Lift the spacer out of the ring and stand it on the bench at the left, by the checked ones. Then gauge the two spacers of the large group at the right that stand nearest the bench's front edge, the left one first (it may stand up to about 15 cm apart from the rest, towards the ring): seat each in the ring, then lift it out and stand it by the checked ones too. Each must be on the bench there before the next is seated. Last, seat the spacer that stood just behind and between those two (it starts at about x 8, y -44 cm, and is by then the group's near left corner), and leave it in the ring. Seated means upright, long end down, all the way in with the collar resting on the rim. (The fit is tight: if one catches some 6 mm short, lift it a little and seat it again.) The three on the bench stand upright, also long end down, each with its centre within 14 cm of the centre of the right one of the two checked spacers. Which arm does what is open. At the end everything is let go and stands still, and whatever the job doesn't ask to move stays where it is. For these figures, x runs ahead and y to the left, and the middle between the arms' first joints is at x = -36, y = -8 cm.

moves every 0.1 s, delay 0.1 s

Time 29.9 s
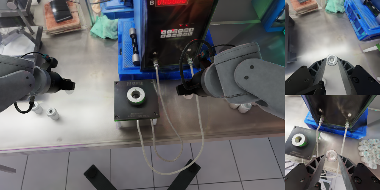C561 R531635330487590542595499531030e609581265 L431655345510587548598500481030e391567251

R464501505499496500490e478486528
R464501506499496500490e476485526
R465499507499496499490
R465500507499496499490
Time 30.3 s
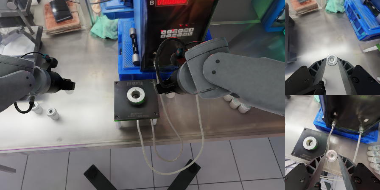C561 R517635331485590540593499536030e599577275 L431655345510587548598500481030e391567251

R465501506499496499490
R465501505499496499490
R467501505499497499490
R471502504
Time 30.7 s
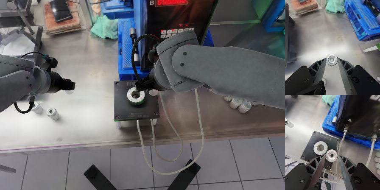C561 R505635333484591538591499540030e590575282 L431655345510587548598500481030e391567251

R480502503499499500490
R484503502e486494507
R486503503e487494506
R490502503
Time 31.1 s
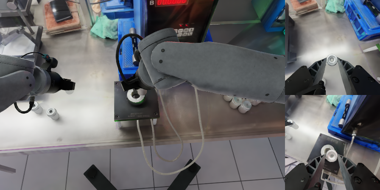C561 R496636334484591537591499542030e583573286 L431655345510587548598500481030e391567251

R492502502
R493503502
R494503502
R496505502
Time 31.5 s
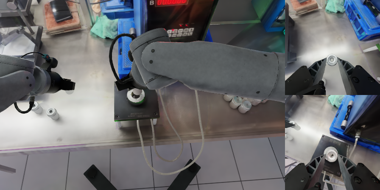C561 R493636334484591537591499542030e580573288 L431655345510587548598500481030e391567251

R496505501
R497505501
R498506501
R499507502
